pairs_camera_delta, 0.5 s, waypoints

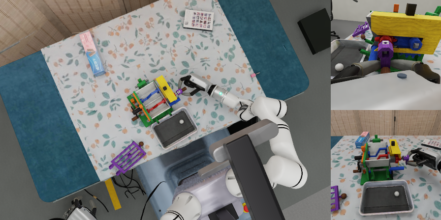R 69 -86 1317, -84 53 12, -53 -84 3, 13, tips -11 78 128, -9 116 134, -17 87 81, -34 86 77, -53 91 74. L -331 374 1197, -9 -52 85, -79 -48 -38, 33, tips -5 67 134, -4 124 142, 7 85 85, 25 87 81, 44 93 78. Camera 1385, 0 -11 -99

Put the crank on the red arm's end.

R: position x=-10 y=+6 z=-1 rotation rx=-0.2 ry=-0.1 rz=+0.0 grip=-13 thumb thumb_x=+0 thumb_y=+0 thumb_z=+0 index index_x=+0 index_y=+0 index_z=+0 middle middle_x=+0 middle_y=+0 middle_z=+0 | L: grip=+5 thumb thumb_x=+0 thumb_y=+0 thumb_z=+0 index index_x=+0 index_y=+0 index_z=+0 middle middle_x=+0 middle_y=+0 middle_z=+0 little little_x=+0 little_y=+0 little_z=+0
